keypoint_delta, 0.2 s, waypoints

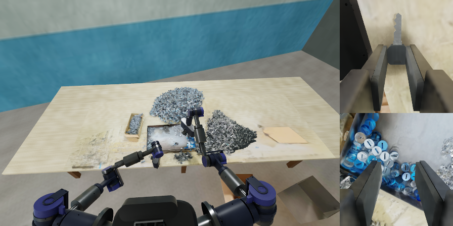R 129 1133 743, 0 100 1, -58 -1 82, 28. L -118 1236 543, -1 100 0, 14 0 99, 16. Camera 1252, -1 75 67, 100 2 0

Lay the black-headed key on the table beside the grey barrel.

R498499501496500503501501495 L500489500500499496501499505
